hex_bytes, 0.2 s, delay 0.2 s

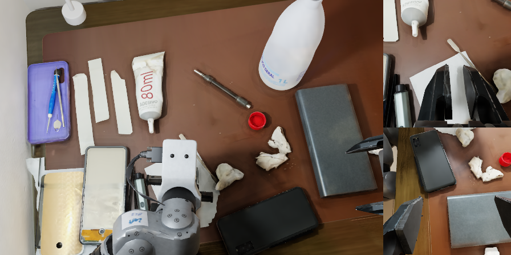R 249 600 120, -70 71 -3, -6 -3 100, 79. L -16 660 158, 2 70 71, 100 0 -3, 15. Camera 712, 0 95 32, 100 0 0

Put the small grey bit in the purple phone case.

8008008008008008000017CB8317DE7FD8117E8D36
